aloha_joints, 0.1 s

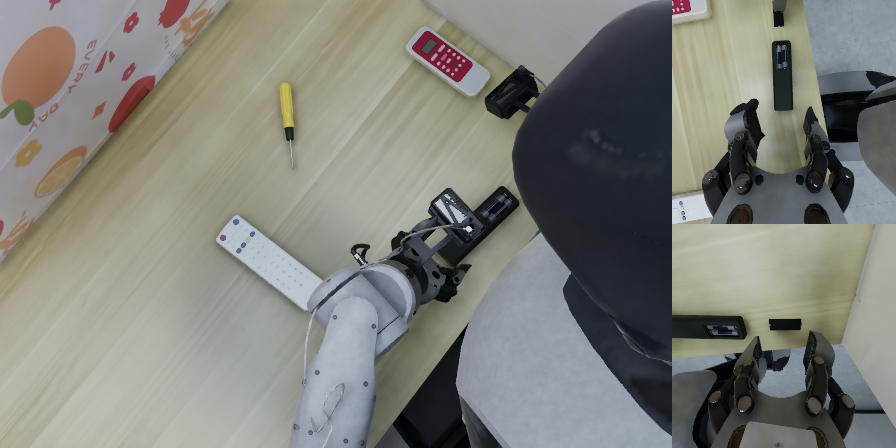R joints -109 -37 76 -134 -52 44 77, 194 -262 46, 12 0 -99, -2 -100 -1, 62. L joints 74 -59 -36 -115 65 -36 -48, 200 -47 82, -4 -69 -72, -100 6 0, 57. Camera 151 215 1206, 16 -16 -97, -71 -71 0
[1.288, -1.038, -0.627, -2.012, 1.139, -0.627, -0.836, 0.47, -1.909, -0.642, 1.320, -2.344, -0.912, 0.771, 1.344, 0.51]

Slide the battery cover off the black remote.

[1.289, -1.027, -0.636, -2.034, 1.120, -0.627, -0.847, 0.48, -1.901, -0.620, 1.314, -2.351, -0.901, 0.784, 1.342, 0.52]
